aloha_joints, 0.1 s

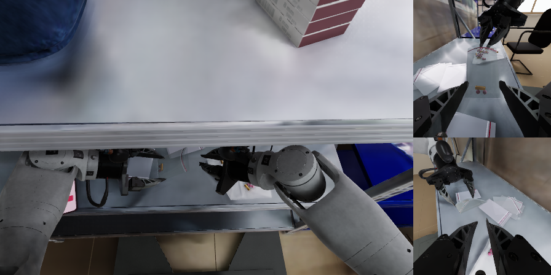R joints -94 -60 60 -97 0 18 34, 360 -8 79, 38 69 -61, 89 -46 3, 24. L joints 81 -76 -93 -55 14 -23 -83, 356 106 42, 10 -89 -45, -99 -11 1, 67. Camera 116 7 668, 47 -4 -88, -3 -100 3
[1.422, -1.319, -1.623, -0.966, 0.243, -0.405, -1.451, 0.81, -1.646, -1.054, 1.055, -1.690, -0.001, 0.322, 0.597, 0.29]

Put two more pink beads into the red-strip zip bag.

[1.422, -1.319, -1.623, -0.966, 0.243, -0.405, -1.451, 0.65, -1.758, -1.095, 1.101, -1.746, 0.007, 0.377, 0.456, 0.29]
